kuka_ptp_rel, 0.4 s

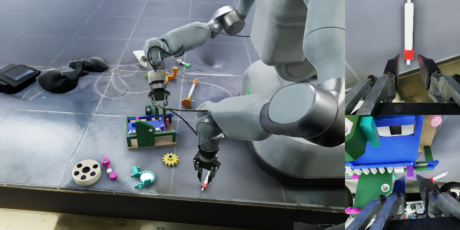R joints -47 75 5 69 156 -1 74, 400 3 108, -9 69 -72, -99 -13 0, 19. L joints 30 -34 59 -99 27 28 49, 241 265 37, 0 4 -100, -90 44 2, 28. Camera 368 863 873, -1 -76 -65, -100 2 0

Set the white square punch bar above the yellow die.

R: GRIP(19.6)
L: PTP_REL {A1 0.86, A2 -1.20, A3 0.05, A4 2.40, A5 -0.02, A6 -0.80, A7 -1.40}
L: GRIP(28.2)
